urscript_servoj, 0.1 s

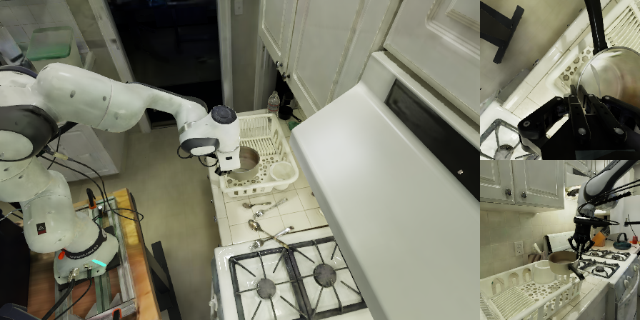R joints 5 3 -7 -129 14 137 49, 548 9 198, 8 18 -98, 86 48 16, 7. Camera 328 -537 966, 28 57 -77, 90 -44 0
servoj([0.0823, 0.0484, -0.1242, -2.2582, 0.2515, 2.3854, 0.8504])
rq_move(235)

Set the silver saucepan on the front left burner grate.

servoj([0.0380, -0.0043, -0.1670, -2.2955, 0.2560, 2.3263, 0.7509])
rq_move(255)
